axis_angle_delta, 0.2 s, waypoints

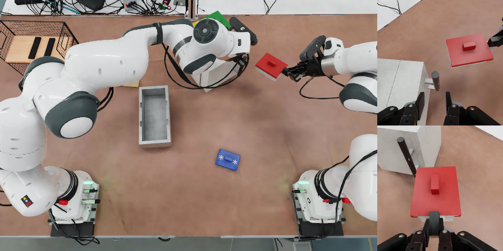R 463 -405 207, 38 42 -82, 74 -67 0, 17. L 490 -176 268, 35 -45 -82, -78 -62 1, 36. Camera -90 27 1044, 34 0 -94, 0 -100 0

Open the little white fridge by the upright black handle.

right position: -0.1 0.0 0.0; rotation: 0.99 0.11 -0.04 0.3; gripper: 0.0
left position: 1.2 -1.6 -1.0; rotation: -0.36 -0.68 0.63 1.1; gripper: 3.6
